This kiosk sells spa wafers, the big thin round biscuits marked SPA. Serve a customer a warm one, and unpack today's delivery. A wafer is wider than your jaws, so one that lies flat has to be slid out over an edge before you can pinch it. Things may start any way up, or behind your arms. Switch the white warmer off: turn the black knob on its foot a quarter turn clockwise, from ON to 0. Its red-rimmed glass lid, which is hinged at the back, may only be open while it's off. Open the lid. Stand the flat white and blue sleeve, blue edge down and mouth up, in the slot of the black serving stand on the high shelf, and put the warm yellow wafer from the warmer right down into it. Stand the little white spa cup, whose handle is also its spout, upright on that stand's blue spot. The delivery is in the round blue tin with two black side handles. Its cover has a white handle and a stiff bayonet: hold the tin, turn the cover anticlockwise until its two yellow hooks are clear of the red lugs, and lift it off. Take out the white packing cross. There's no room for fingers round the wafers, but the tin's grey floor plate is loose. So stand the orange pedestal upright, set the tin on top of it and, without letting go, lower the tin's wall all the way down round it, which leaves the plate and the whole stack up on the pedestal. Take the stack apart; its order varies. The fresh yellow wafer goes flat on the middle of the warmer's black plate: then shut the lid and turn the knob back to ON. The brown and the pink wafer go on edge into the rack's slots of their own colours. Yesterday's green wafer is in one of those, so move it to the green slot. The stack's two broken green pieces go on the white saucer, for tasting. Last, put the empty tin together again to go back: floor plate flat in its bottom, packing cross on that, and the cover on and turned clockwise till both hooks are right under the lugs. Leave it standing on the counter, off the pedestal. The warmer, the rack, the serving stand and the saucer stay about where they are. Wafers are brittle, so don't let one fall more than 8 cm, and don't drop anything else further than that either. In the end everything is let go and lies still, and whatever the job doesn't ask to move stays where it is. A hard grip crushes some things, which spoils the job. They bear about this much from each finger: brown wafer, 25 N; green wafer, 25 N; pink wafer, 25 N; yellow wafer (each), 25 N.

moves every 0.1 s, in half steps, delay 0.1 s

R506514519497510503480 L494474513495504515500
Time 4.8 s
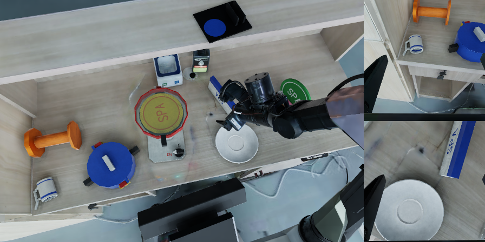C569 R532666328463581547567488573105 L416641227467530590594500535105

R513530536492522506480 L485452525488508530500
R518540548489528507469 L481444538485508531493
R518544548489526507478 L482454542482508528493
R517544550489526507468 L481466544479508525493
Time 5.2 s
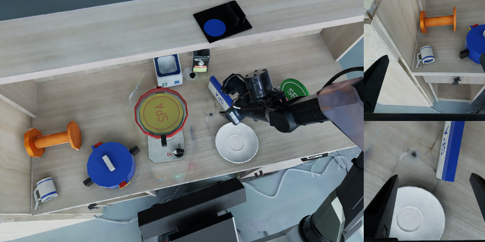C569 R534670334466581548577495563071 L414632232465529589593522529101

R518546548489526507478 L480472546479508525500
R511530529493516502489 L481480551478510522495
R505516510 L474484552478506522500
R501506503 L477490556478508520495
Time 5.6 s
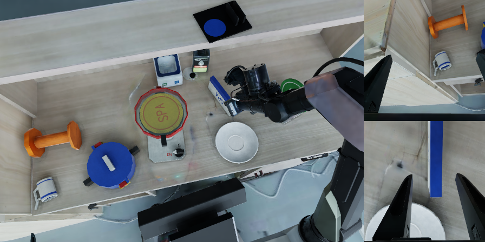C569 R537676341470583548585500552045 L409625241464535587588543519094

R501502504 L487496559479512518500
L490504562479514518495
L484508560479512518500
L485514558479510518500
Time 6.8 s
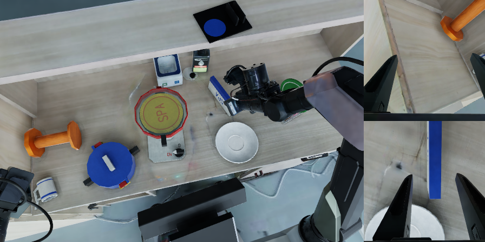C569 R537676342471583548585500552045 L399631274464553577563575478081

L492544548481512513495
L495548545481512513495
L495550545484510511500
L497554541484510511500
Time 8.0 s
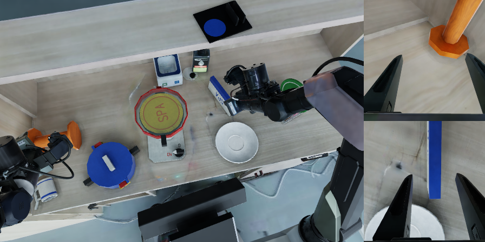C569 R537676342471583548585500552045 L396658298465567566533574442069

L503564522485510508500
L506562519485510508500
L506554513487510506500
L507542511491508503500
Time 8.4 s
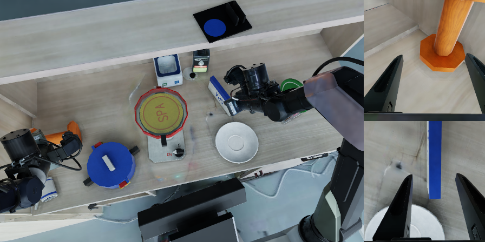C569 R537676342471583548585500552045 L396668302465571562524570433069

L505526504493504502500
L505522504495504503495
L506524502493504502495
L506526502493504502500
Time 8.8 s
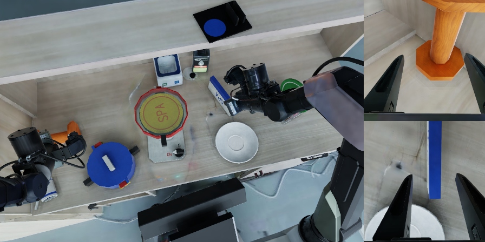C569 R537676342471583548585500552045 L396673304466572560520568430066

L506524502493504502500
L506524502496504501500
L506522502496504501500
L504524499493502502500
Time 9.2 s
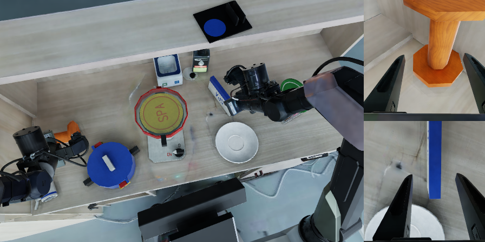C569 R537676342471583548585500552045 L396676305466573559517567427064

L504516499
L504510499
L505508497
L506508496
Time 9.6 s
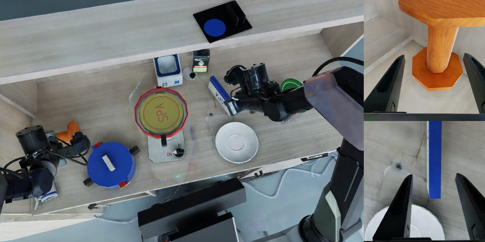C569 R537676342471583548585500552045 L396677306466573559516566427064

L506508496
L506508496
L503508497
L501504496
hold
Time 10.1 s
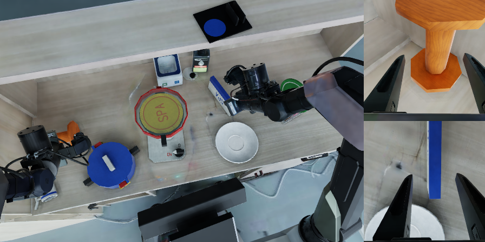C569 R537676342471583548585500552045 L397678306466574558516566426064

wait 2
R497516509500500500494 L496516507
R491534520500500500494 L491530514500502500500
R490544524 L488540517
R489546520 L485538518502502501500
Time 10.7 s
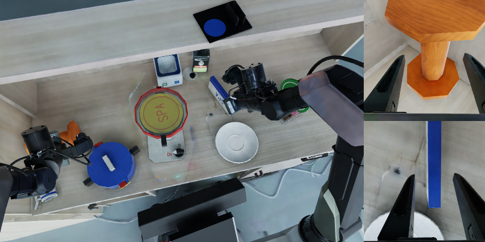C569 R536679344471583548586500552040 L397682307467575558515564425064

R494528513500500500482 L483534520
R497512503500498500482 L481532519
R499502502500498500476 L487518515500500500476
R499498502500500500484 L491504508502500501476
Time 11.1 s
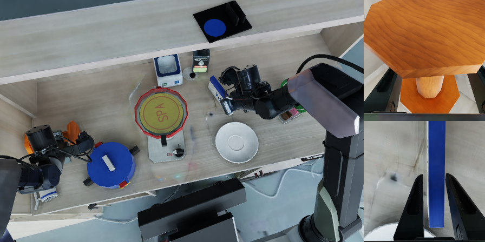C569 R535684346471583547585500552018 L395689310467575558514565425059

R499498502502500501494 L495496503502500501487
R499498502502500501494 L496498501
R500498500500500500494 L496498501
L496498499
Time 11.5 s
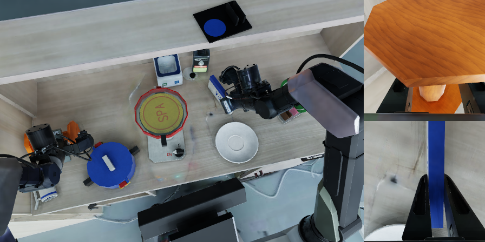C569 R534684347470583548585500552014 L394689311467574559514566426041

hold
L497498501500500500479
L499500502500500500479
L500502500500500500484
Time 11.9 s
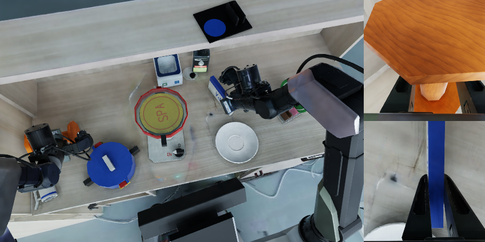C569 R535684346471583547585500552014 L394688311467574559514566426037

L501502498500500500484
L500500500500500500484
R502498501508502488490
R504496501515504475490
R497494497515500473490 L503470503500500494490
R493496496512498477490 L506440506501500490490
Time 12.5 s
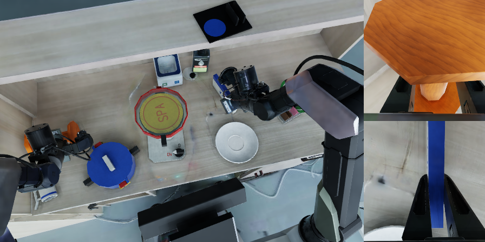C569 R537684348482582554586487549014 L394688311468574559514565425037

R497498497511500480490 L508426509503500491490
R498500499514502477490 L511430529512500483490
R499504497516502472490 L522442541516500470490
R497514495515502469490 L525454540515500467490
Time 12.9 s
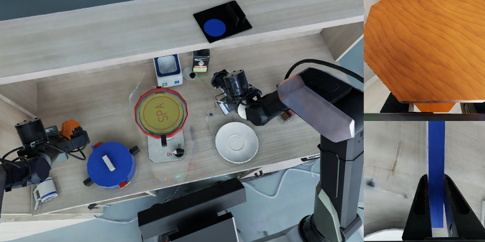C569 R538682348497578563583467545014 L398681311480580557522561424037

R497518495515502467490 L521458539513500467490
R497522495515502467490 L523456539513500467490
R497522495515500469490 L521456539515500467490
R496518494508500482516 L522462535515502467490
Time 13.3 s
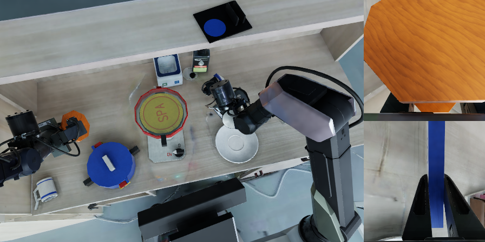C569 R538684349518566573572441536014 L406677316504579561539555426037

R496514494502500494516 L524468529513502467490
R499506497498500499537 L523472525511502466490
R499502497500500500527 L525470525512502464490
R500500500500500500538 L524472523512500464490
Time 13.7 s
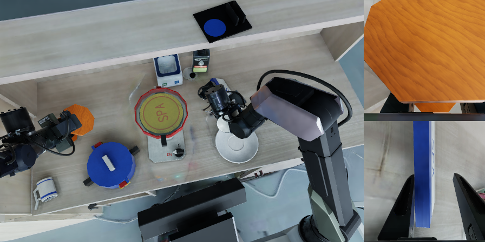C569 R538686348519565573571439536046 L411675319523574563550547427037

R500500500500498500527 L523474520511502466490
R501500498500498500539 L523476520513502467490
R501500498500500500527 L524478523514500465490
R500502500498500499513 L525482521514500465490
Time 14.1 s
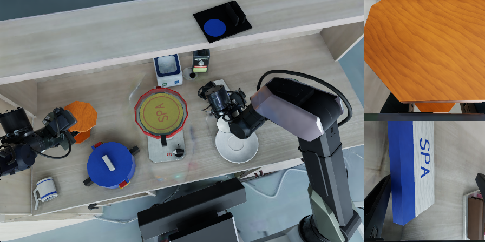C569 R538686348519565573571439536095 L417673321542562566561534429037

L525488519511502466490
R489496496 L525492519511502466490
R478496490 L525490519512500464490
R471488486 L525492519512500464490
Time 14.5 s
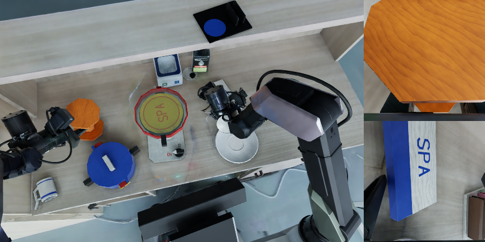C569 R537686347520566573571439536102 L423674323557546568569519430037

R473482487 L527494520514500465490
R487472487494500511500 L527494520514502465490
R502460488490500522500 L528496516514502465490
R515476486488500530500 L521492511511502480490
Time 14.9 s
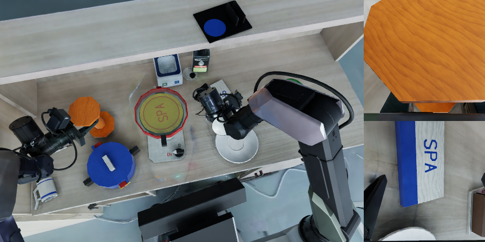C569 R533684344516569571573444539102 L426675326565527571574502432037

R527502482487502533500 L515488507509504497490
R534522480483502532500 L506482506506502500490
R533528477482502530500 L504482506
R523514489490504518500 L504482506506502502490
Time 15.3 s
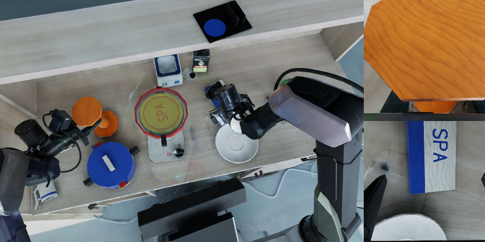C569 R535685340497578562583468545102 L428677327566522572573499432037

R519512487490502516495 L504482506506502502490
R515514486489500520495 L504482506
R523516487490502518500 L503486503
R515510492494502511500 L501490503
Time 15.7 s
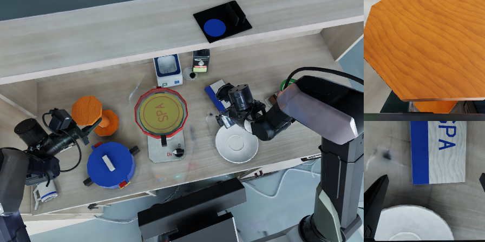C569 R538688337486581556587483546098 L428675327567521571573500432037

R513508494495502509500 L500494500
R509508492494502513500
R513512492492502512500
R514512490492500510500
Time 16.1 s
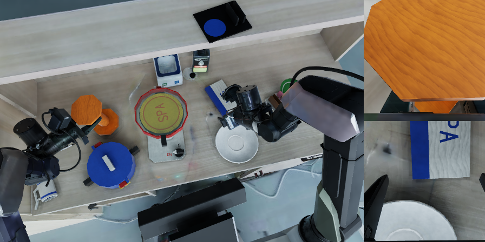C569 R540689336479582553588493546098 L428674327567521572573501432037

R514512490492502510500
R511510491493502508500
R508508496
R505506497
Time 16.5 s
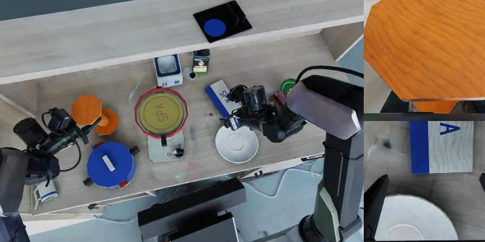C569 R541690335473582550589500546098 L429674327567521572573501432037

R503504497
R503504497
R503504497
R503504499
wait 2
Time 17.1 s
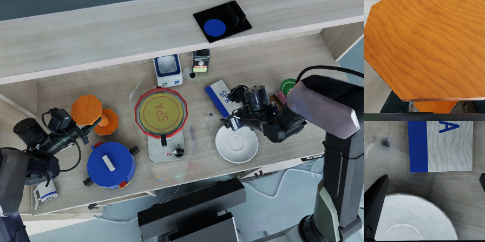C569 R541690335473583550589501546098 L429674327567521572573501432037

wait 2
R502514513500496500495 L500508500492500512490
R506528525500494500495 L500516500485500525490
R505536529 L501516503487500519490
R496538526 L503516505492500510490
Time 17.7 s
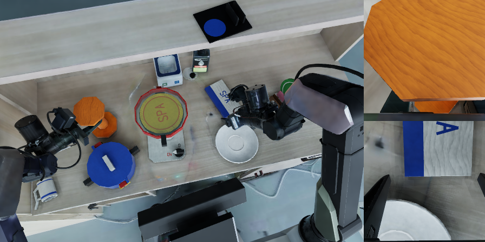C569 R542694337472583549588501548094 L428677327564532570573505431037

R493524515500498500475 L501516503495500503514
R496510505500498500475 L503512499496500499506
R499502502502500501486 L501508498
R499502502501500498493 L500520494494498500500
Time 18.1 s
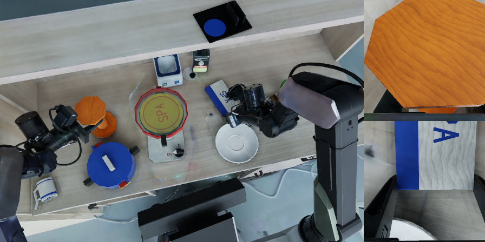C569 R541697340472583549588501548076 L428676328563533570572509431044

R499502502501500498493 L500524494492498499500
R500502500500498500493 L502524494490498499500
L500520494492498499500
L501512496496500499521
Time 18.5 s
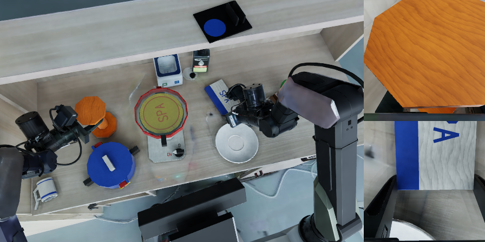C569 R541697340472582549587501549076 L428677328563534570572508431043

L501506498498500499521
L500504500498500499512
hold
hold
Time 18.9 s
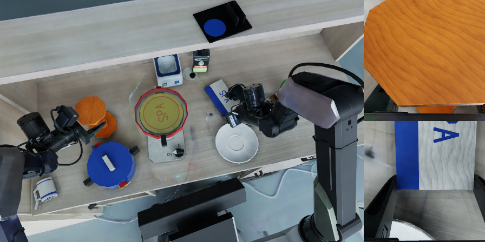C569 R541697340471582549587501549076 L429678327563535569572506431063

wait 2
R499470496503500497490
R501440492506500494490
R499416491511498493490
R489430501513498500490
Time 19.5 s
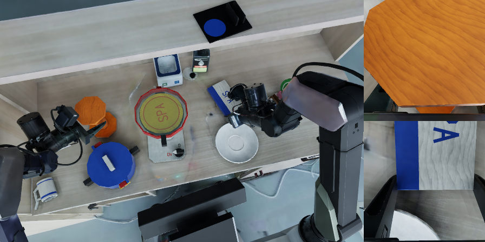C569 R544694338476584549588497548076 L429678328563535569572506431063

R493430496520496496490 L488494485
R498426482525496489490 L475486473
R492426480522496491490 L471484473
R491418482526494492490 L467482474
